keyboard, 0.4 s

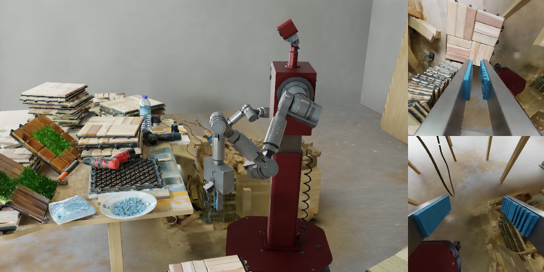R 28 922 2428, -71 70 7, 11 2 99, 74. L 52 782 1414, 1 100 0, -45 1 89, 11. Base. Camera 868, 0 34 94, 100 0 0

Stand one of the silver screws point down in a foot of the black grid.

L> x1 B 20 -2 -2.1
